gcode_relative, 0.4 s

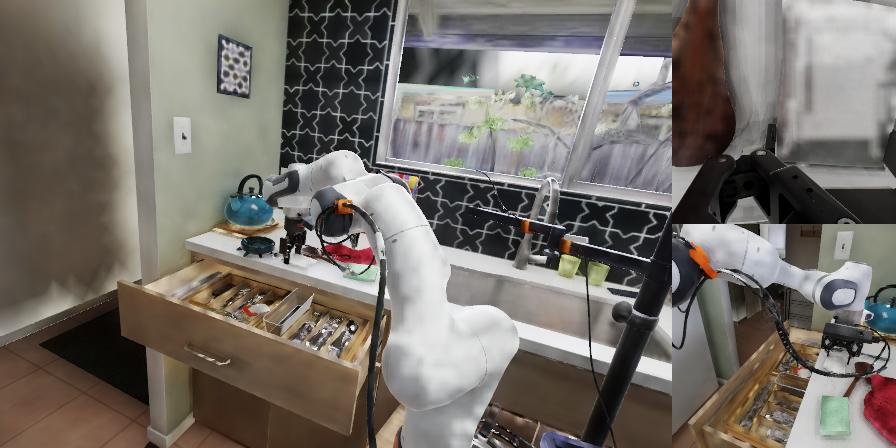R 685 -330 5, 0 0 -100, -25 97 0, 73. Camera -108 482 490, 58 -77 -28, -77 -62 11

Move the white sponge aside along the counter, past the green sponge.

G91 G1 X-10.3 Y-3.0 Z42.1 A-0.1 B0.1 C-5.9 S33.3
